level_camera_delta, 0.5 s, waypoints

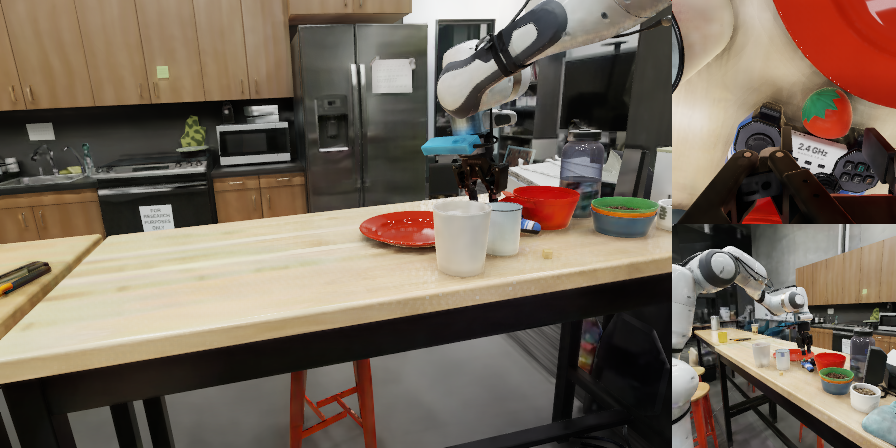R 322 240 922, 18 98 1, -48 8 88, 55. Camera 307, -2 28 96, 100 6 0

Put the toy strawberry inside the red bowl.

R496497510503503500499
